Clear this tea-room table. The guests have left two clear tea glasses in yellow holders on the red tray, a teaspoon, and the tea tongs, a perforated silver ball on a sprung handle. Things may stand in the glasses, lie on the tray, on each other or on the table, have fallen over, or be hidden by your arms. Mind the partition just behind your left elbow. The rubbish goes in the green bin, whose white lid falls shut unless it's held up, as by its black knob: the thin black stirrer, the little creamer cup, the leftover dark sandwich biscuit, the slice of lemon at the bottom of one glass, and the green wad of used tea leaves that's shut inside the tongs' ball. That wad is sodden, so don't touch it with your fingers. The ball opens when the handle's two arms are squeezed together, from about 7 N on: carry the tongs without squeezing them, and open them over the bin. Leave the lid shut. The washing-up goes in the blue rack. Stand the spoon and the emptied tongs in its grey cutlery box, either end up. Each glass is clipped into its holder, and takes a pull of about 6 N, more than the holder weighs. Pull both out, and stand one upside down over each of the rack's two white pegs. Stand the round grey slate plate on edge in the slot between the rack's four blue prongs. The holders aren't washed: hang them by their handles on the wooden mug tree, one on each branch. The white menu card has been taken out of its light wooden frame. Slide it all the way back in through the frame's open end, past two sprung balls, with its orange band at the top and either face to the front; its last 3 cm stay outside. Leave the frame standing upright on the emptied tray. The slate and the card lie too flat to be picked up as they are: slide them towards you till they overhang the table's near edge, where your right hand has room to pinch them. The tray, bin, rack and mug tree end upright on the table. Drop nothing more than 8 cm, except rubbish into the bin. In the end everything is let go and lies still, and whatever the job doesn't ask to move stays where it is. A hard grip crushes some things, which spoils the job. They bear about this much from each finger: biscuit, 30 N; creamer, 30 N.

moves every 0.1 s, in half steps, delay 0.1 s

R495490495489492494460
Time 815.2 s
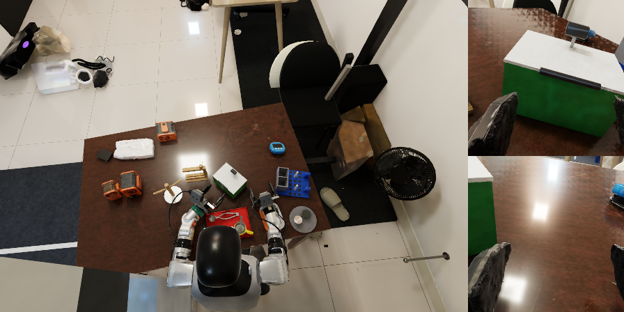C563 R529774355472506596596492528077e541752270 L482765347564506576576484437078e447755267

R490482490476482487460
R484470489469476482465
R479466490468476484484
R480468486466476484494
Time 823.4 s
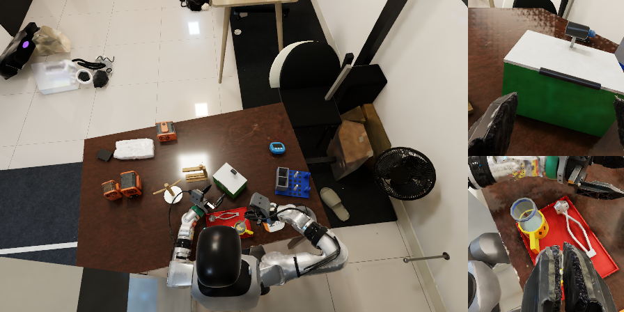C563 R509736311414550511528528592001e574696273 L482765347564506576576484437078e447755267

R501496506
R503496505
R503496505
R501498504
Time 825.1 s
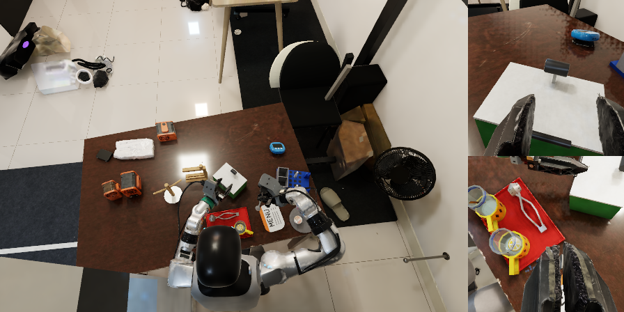C563 R524730327430569521545519587001e572697279 L493755353559520578580494441050e451753277

R558494561505518474499 L509506530484512523500
R564504562503526470499 L512514533477516524500
R565508567505530470499 L513512539475518528500
R548506549504524476499 L507512528480512521500
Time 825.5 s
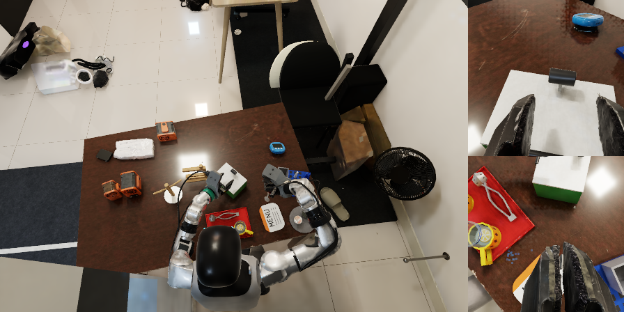C563 R531729337442576529554510583001e571697284 L495754359561534572576500435050e450749286

R544512549508528479499 L501516508486506510500
R539514552512532478499 L498512500493500503500
R534520559516536477499
R530520558518538477499 L497496504
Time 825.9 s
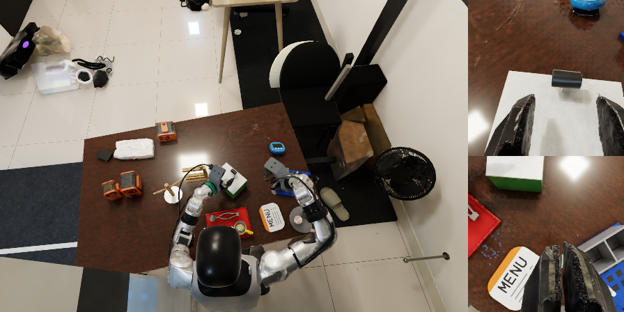C563 R538733346460581542570498572001e568699289 L495756360561543566573500432050e450744292

R525520555522540480499 L500494502
R521520553520540481499 L500494502
R521518551520538481499 L500496502
R522516549520536481499 L500496502
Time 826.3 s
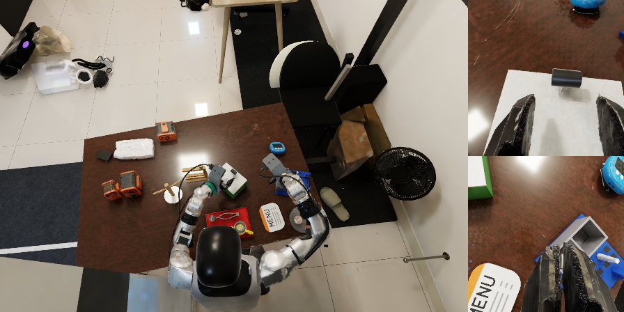C563 R541738354478580556581483556001e566703293 L495756360561544566573501432050e450744292

R526524533515528486499 L500496502
R524526523512518490499
R522528512509508496499
R516530511509502497499
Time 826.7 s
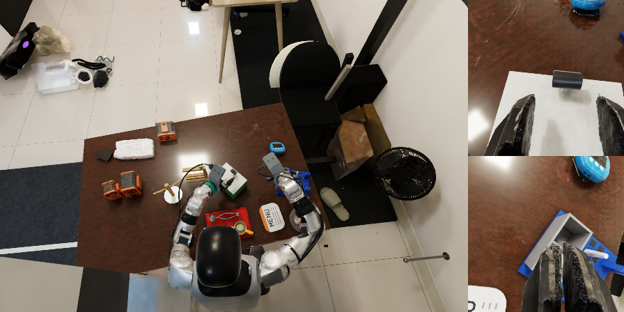C563 R545744359493578562588475541001e564709295 L495756361561543566573501432050e450744292

R517530507507500497499
R519530508507500495499
R519532506507500495499
R521532506507500495499
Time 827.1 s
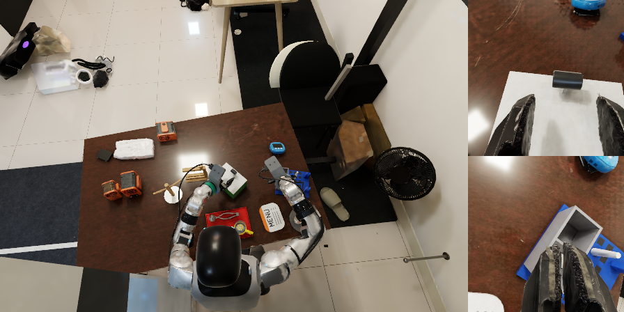C563 R547752359492577563588476540001e566713293 L495756361561543566574501432050e450744292

R517520507507498495499
R513510508505498495499
R509502508503500494499
R508502503
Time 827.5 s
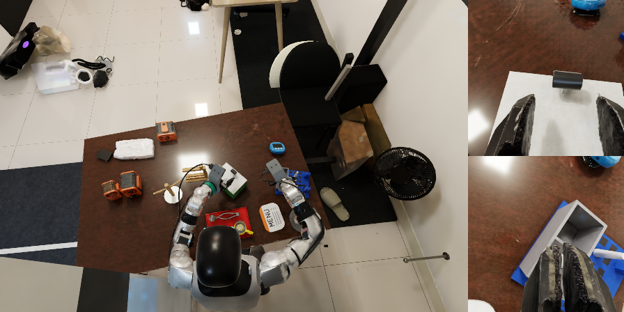C563 R549756359492576565588475541001e566715291 L495755361561543566574501432050e450744292

R504500501501500496516
R504500501501500496516
R504498501501498496512
R501496504
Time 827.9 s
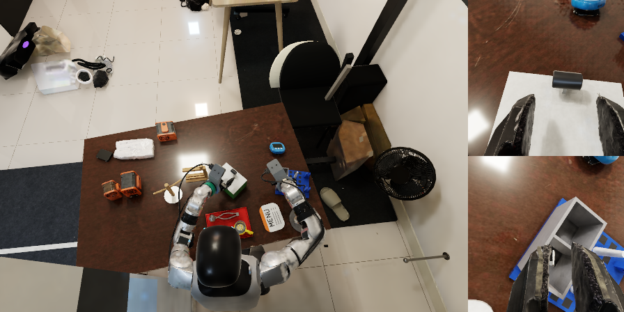C563 R549757359493576564588475540015e566715291 L495755361561543566574501432050e450744292

R501496504
R501492504
R502494502
R502470488
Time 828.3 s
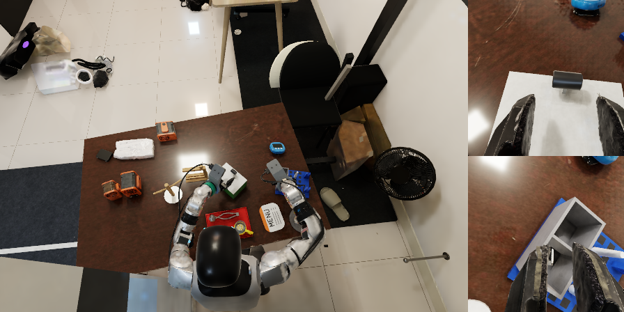C563 R550757359493576564588474540016e567715291 L495755361561543566574501432050e450744292

R503444472
R498434465
R497472451497490508500
R507508438492480511500
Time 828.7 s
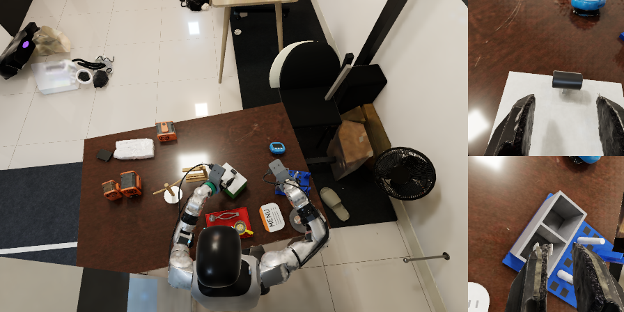C563 R552750355495576565587471540016e569711288 L495755361561543566574501432050e450744292

R515528430490474512500
R500514457496478511500
R503514460496478509500
R511520451494476509500
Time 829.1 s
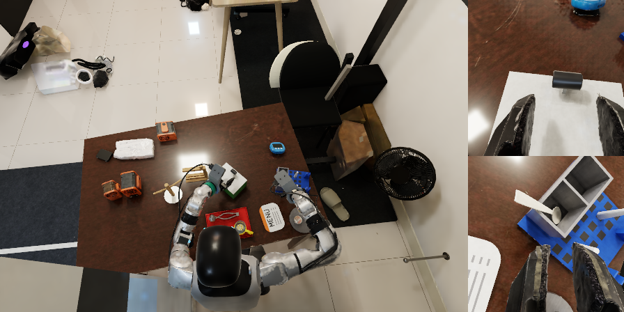C563 R555754343483580558583480553016e574705277 L495755361561543566574501432050e450744292

R526528436491474506500
R521524439493468507539
R523524441491466506539
R524524445491472504526
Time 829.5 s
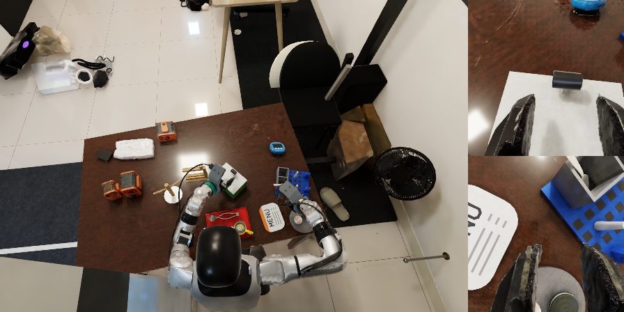C563 R559759331471583547572487568048e575700271 L495755361561543566574501432050e450744292

R532526445490472500507
R534526445488474498500
R536526448487474496500
R527518464491484496500
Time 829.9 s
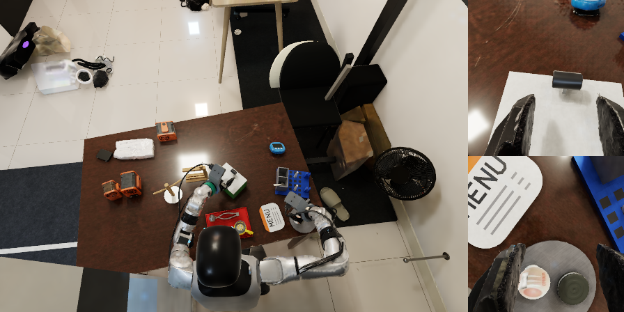C563 R564763323464585537560491579054e575698269 L495755361561543566574501432050e450744292

R526516466492488497500
R524518466491490496500
R524518466491490496500
R521514471492492497500
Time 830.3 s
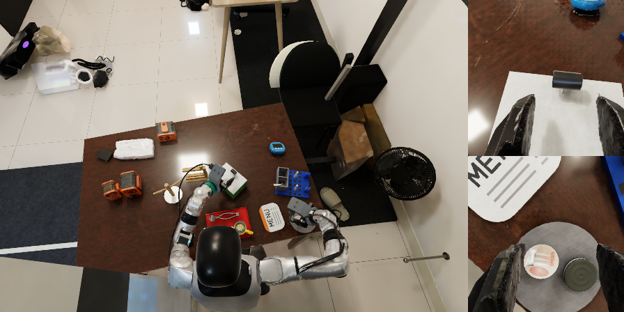C563 R567765319463587532553492585054e575698268 L495755361561543566574501432050e450744292

R519516473492494499500
R517514475492496499500
R516514477492496499500
R517514475492496497500
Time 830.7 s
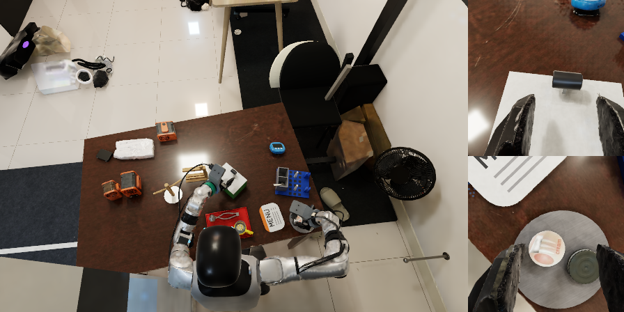C563 R568766316461588528548494587054e575699268 L495755361561543566574501432050e450744292

R518514477492496497500
R514512480494500499500
R513508484
R508506487
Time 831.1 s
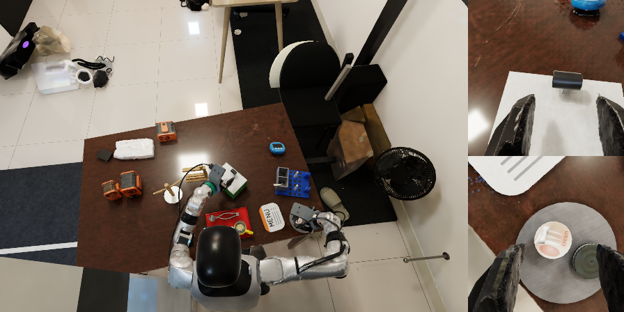C563 R570767314461589525546494589054e575699268 L495755361561543566574501432050e450744292

R510506490
R510504490
R510504490
R506504491
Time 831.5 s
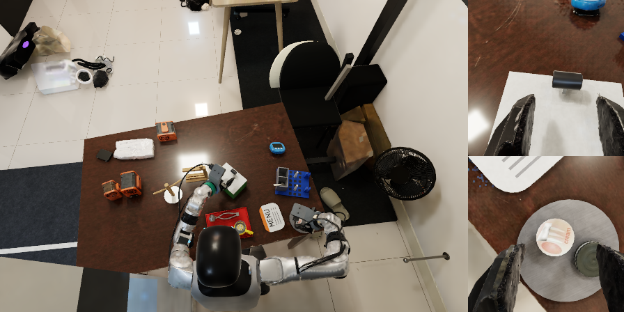C563 R570768313462589525546495589054e575699268 L495755361561543566574501432050e450744292

R503502496
hold
hold
hold
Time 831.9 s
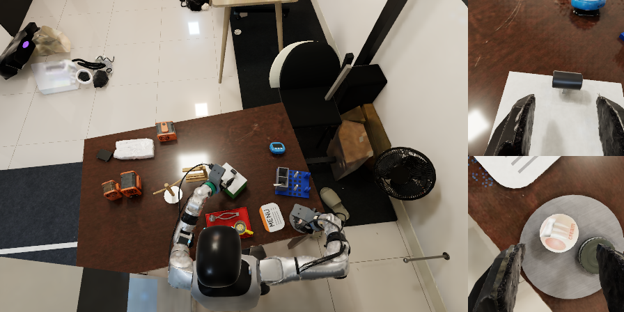C563 R571768313462589524547496588054e575699268 L495755361561543566574501432050e450744292

hold
R495516503 L510508512
R490534508 L522516524
R488546510 L529522532
R490548508 L527528531
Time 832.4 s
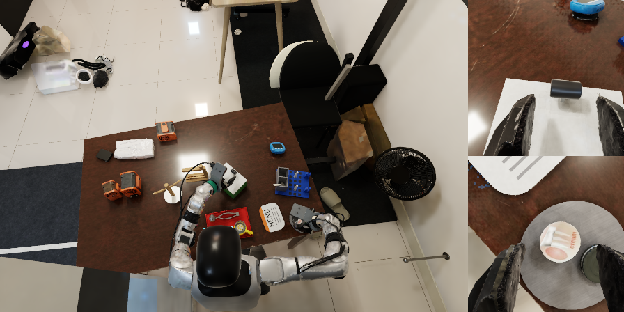C563 R569771314460588525548496588054e576702268 L498756363562542566573499432050e452743294

R495536505 L518524526
R497526506 L511520518
R500512502 L504512509
R498506502 L502506502
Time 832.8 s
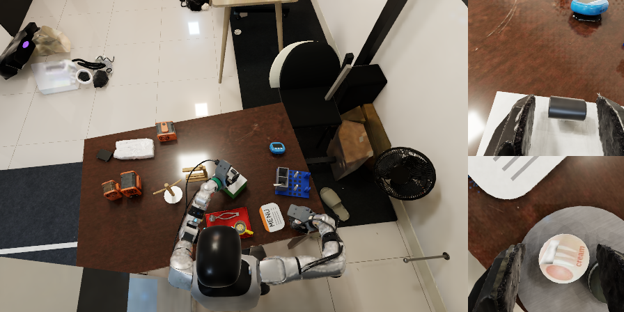C563 R568777315461589525548496588054e576708269 L501759367561543566574499432050e456741296

R500502502500498498494 L500502500502502500494
R498502502500498498494 L502500500502502500494
R498502502500498498488 L502500500502502502488
R498502502500498498488 L500504498500500502488
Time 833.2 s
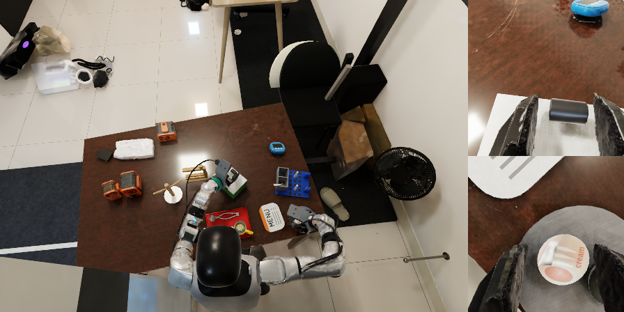C563 R568777315462589525548496588048e576708269 L501759367562542566573499432043e456741296

R498500502500498500488 L500502498500500502488
R498500502500500500488 L500500500500500500488
R498500500500500500488 L500502500500500500488
R498500500500500500488 L500502500500500500492
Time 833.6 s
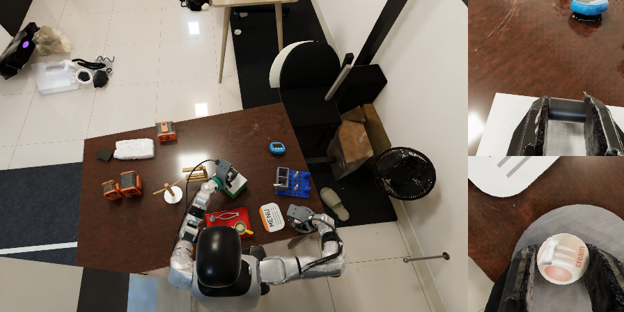C563 R568778315463590525548495588034e576708269 L502759367562542566573500432028e456741296

R500500500500500500494 L498502500500500500494
R500500500500500500494 L498502500500500500494
R500470500500500500494 L495486495500500500504
R500440500500500500504 L488472490
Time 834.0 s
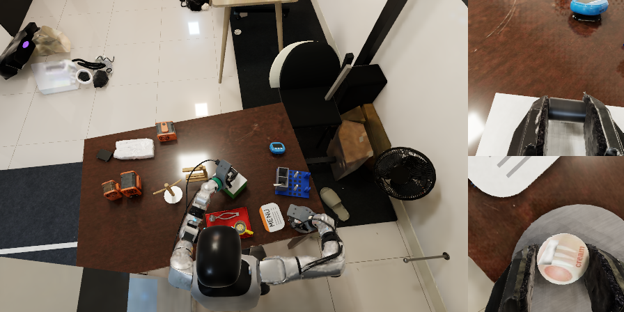C563 R569777315464590524547495588034e576706269 L502759367562542566573500432028e456741296

R496440501 L488472488
R489436506 L484472485
R489430504 L481472482
R493436505 L483476483
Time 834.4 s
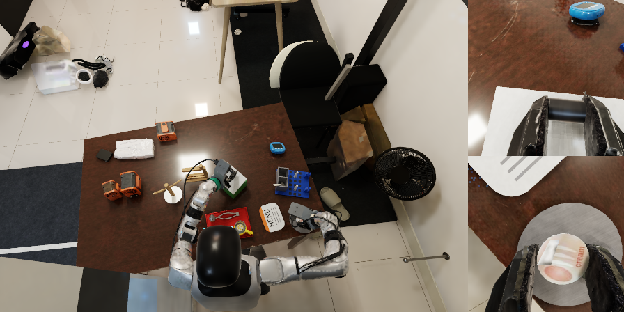C563 R569765314465591523547495588034e575698268 L500754365562542566573501431028e454741296

R491464506 L477478480
R491488504 L472476473
R497494504 L467478470
R499494504 L469484470
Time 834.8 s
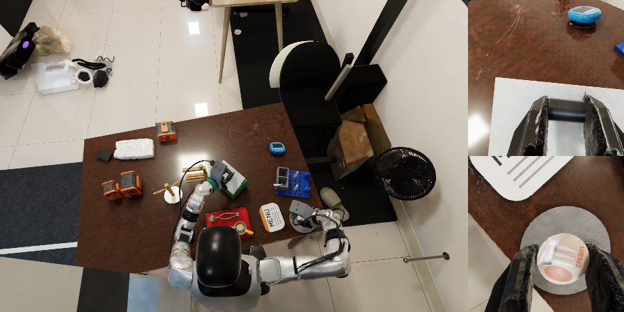C563 R568762315463590524547496588034e574693268 L497750362562542567573501431028e451742295

R499496504 L474490475
R499496504 L480498484
R502496502 L484502487
L484502487
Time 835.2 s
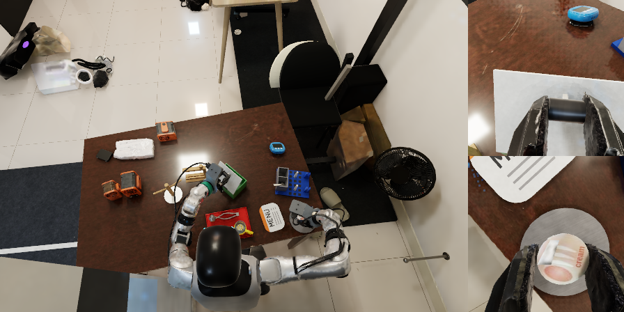C563 R568761315463590524547496588034e574693268 L493747358562541567573501431028e448743293

L482502485
L482504485
L482504485
L482504485
